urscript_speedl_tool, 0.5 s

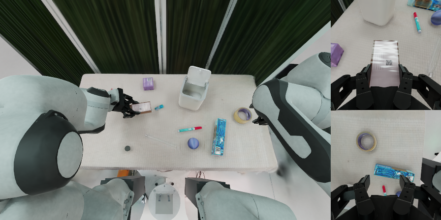R 383 594 232, 0 100 0, -3 0 -100, 60. L -159 770 335, 69 71 14, 20 0 -98, 51. Camera 873, 0 92 39, 100 0 0

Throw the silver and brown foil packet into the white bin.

speedl(in_tool([0.000, 0.000, 0.000, 0.00, 0.00, 0.00]), a=5) # right
rq_move(74) # right
speedl(in_tool([0.003, -0.001, -0.003, 0.00, 0.00, 0.00]), a=5) # left
rq_move(102) # left
